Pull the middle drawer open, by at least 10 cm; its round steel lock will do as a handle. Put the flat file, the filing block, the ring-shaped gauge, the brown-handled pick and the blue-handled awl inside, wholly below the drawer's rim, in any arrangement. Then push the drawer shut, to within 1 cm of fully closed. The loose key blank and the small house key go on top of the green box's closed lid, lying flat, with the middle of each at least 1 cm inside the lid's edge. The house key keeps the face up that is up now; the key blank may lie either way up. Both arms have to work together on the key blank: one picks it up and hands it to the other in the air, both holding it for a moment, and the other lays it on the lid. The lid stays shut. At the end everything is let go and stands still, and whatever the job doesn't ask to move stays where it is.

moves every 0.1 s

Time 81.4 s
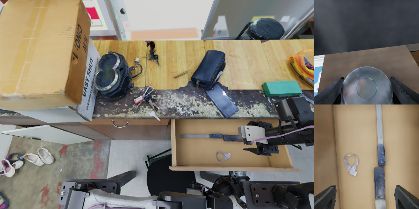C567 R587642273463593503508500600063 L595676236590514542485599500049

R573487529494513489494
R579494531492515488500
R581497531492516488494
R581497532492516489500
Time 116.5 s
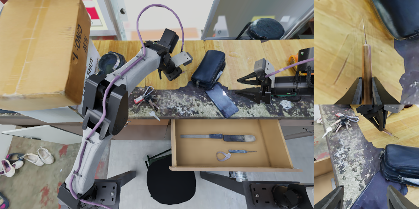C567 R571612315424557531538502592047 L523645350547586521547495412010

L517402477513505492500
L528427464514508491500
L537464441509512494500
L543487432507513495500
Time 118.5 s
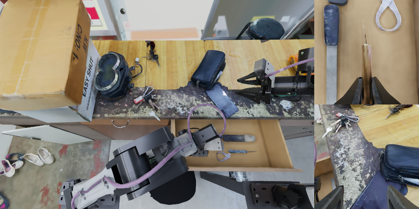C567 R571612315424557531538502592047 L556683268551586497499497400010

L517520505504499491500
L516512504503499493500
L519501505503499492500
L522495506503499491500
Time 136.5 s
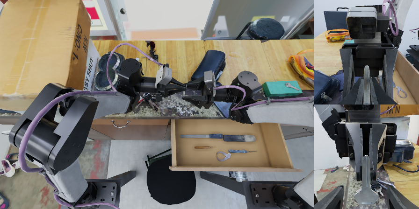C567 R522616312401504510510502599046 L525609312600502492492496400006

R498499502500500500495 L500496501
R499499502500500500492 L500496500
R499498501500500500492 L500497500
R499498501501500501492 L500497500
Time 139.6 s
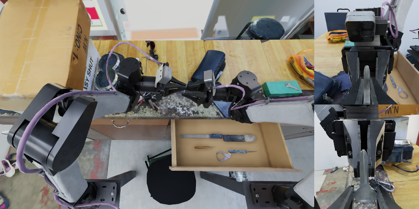C567 R522616313401503511511502599024 L524608312600501492492498400006

L501501499500501500525
L501501499500501500524
L500501500499500500514
R500501498 L499502501
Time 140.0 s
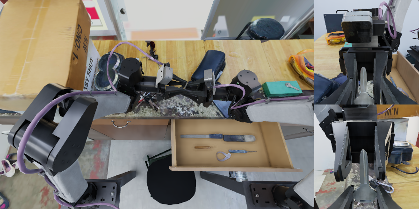C567 R522615313401503511511501599024 L525608312600501491491499400030

R500502498 L498503501
R501502498 L498504501
R512503494499498499500 L487504501498501501500
R524505490499496498500 L476504501
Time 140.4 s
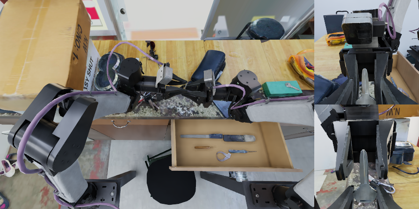C567 R522615312400503509509502600024 L525607312600500491491500400030

R540514490495498493500 L475509500498491503500
R553518494492501488500 L475515502498479504500
R552510497492503485500 L494523482496472507495
R545505495494502485500 L511527468494467508495
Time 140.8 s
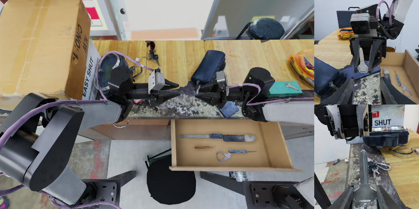C567 R537619313402514512513506599024 L520610307600504508508497400027

R539507491493501484500 L521529457494468509493
R538511491492501484500 L520529460494468509500
R540511492491501483500 L513529471494466509495
R542509491491501482500 L509530476493465509500
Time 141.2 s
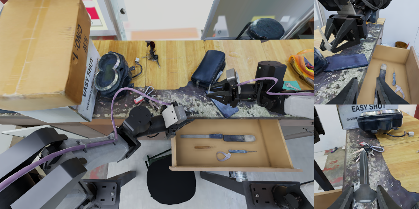C567 R548621314405529513516509598024 L531617286595514527528494404020

R547510491490502480500 L506530476493466510495
R551511489489502478500 L504530476494466510500
R562513487487502472500 L501533476494466511495
R571515486485502468500 L498540475493465513500
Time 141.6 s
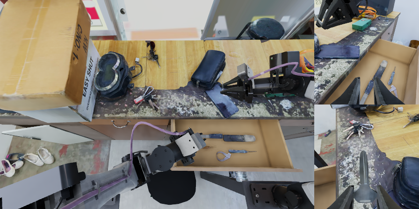C567 R564622318414549517524508597024 L539621269587521545548493412014

R583517488483504464500 L496546473493464516495
R592523489480506461500 L498550471494463518500
R597527489477507460500 L501550467495465519500
R599526489476507459500 L500550464497467519500
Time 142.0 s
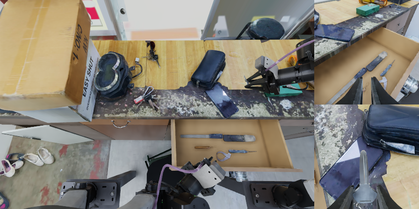C567 R592624326440578520537505593024 L548628251572532561567492426009

R599523488477508459500 L498549468498469518500
R599520487477508460500 L495549473500472517500
R596517487477508461500 L499557480500476514495
R594515490478509463500 L505563484501480511495
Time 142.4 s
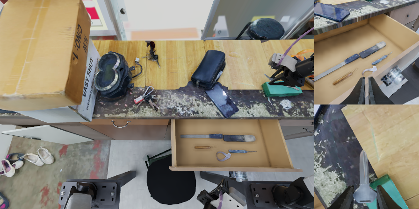C567 R618629331472595515547500588024 L557635237559540570579491439003

R577518494483508470500 L506574495502486509500
R560520497488506478500 L504579504503491508500
R534524489489504488500 L495576514505494509500
R515527483490502495500 L493569517505495508500
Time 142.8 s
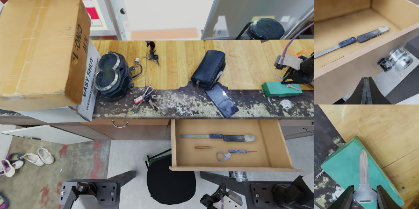C567 R638635335498600508553494585024 L563656232552543573583494444000

R505523481492501499500 L491552518505495507500
R502520482493501500500 L491540518505495506500
R502516484493501500500 L490527516504496506500
R503514486494501500500 L488521514504496506500
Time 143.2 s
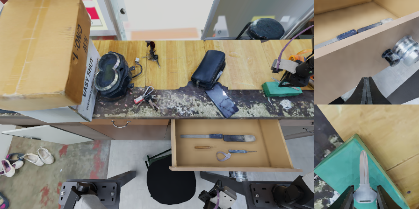C567 R639640334500600506553495585024 L564666233551544574584495446000

R502513485493501501500 L487518514505496506500
R501512483493500501500 L486518513505497507500
R501509483493501501500 L485519513505497507500
R501507482493501501500 L484520514505496508500
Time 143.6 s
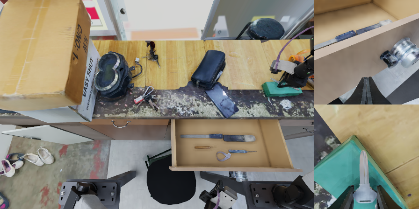C567 R639642335500600506553495585024 L564665233552543574584493446000

R501506483493501501500 L484520514505496508500
R501506482493501501500 L483521514505496509500
R501506482493501501500 L483521514505497509500
R501506482493501501500 L483521514505497509500
R501505482493500501500 L483521514505497509500
R501505482493501501500 L483521514505496509500
R501504484493501501500 L483521514505496509500
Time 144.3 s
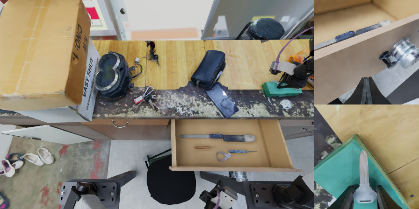C567 R639642334500600506553495585024 L565665233552543574584492446000

R501503485494501501500 L483521514505496509500
R500503486494500501500 L483521514505497509500
R501503486494500501500 L482521514505497509500
R501503486494500501500 L484519513505497509500
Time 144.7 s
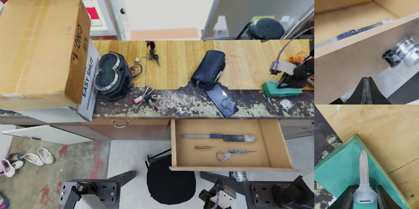C567 R639642334500600505553496585024 L564667234551543574584494446000

R501503486494501501500 L485515511505497508500
R501503486494501501500 L485515511504497507500
R501503486494501501500 L486515510504497507500
R501503487494500501500 L486515510504498507500
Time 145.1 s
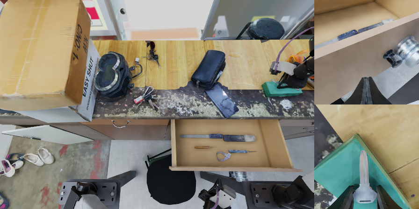C567 R639642333500600505553496585024 L564667234550543575584494446000

R501503487494500501500 L486515510504498507500
R501502489495500501500 L486515510504498507500
R500502491496500501500 L486515510504498507500
R500501492497500500500 L486515510504498507500
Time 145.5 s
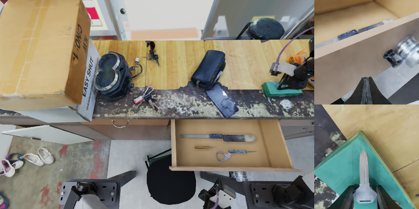C567 R639643332499600503553498585024 L564667234550543575584495446000

R501501492 L486515510504497507500
R500501492497500500500 L486515510504497507500
R500501492497500501522 L486515510504498507500
R500501492497500501522 L487514510504498507500
R500501493497500501513 L487514510504498506500
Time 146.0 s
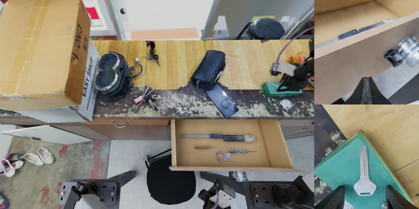C567 R639643332500600503553498585045 L563667234550543575584495446000

R500501493 L487514510504498506500
R500501493 L487514510504498506500
R500501493 L487514510504498506500
R498484492497501501500 L490513517504499506500
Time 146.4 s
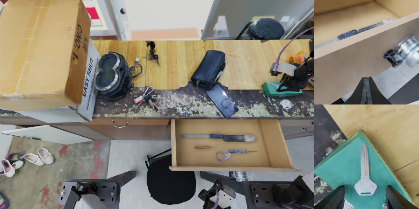C567 R639643331499600502553499585045 L564667234550543575584495446000

R495466492498501502500 L492512524504500505500
R498446498505508504500 L492512533503500505500
R500432503512515506500 L492513536503501505500
R508427490518529511500 L495512544502502505500
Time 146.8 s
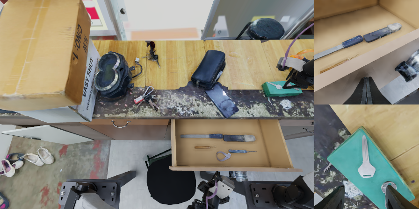C567 R640633331496600505560499580045 L564667242551542575584496446000

R516424478523540515500 L497510550502503505500
R519431466523544517500 L494509567502501505500
R519440464522543516500 L490509581503498505500
R513455472519535514500 L487509588503497505500
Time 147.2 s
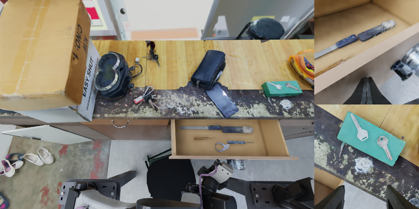C567 R649614317490596525589497546045 L566668256554544572581496442000

R509464479516529512500 L486509587503496505500
R506471488513520508500 L485510583504496505500
R504475492511514505500 L485511579504496505500
R501481498509508502500 L486512572503496505500
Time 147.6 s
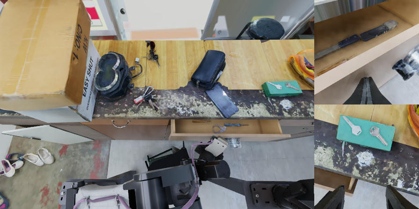C567 R652608311490593534597501526045 L565667279552544573582497443000

R498484501507504501500 L485512567502496505500
R497486504507502500500 L484512557502496505500
R497487505506501500500 L484512548502495504500
R497487504506501500500 L485512542502496504500
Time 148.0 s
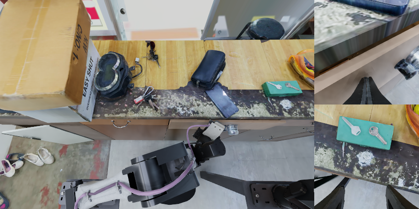C567 R653608310490593535597502524045 L564667294551543574583498444000

R497487504506500499500 L487512538501496504500
R497487504506500499500 L487512536501496503500
R497487504506500499500 L486511536501495503500
R497487504506500499500 L486511529501495503500
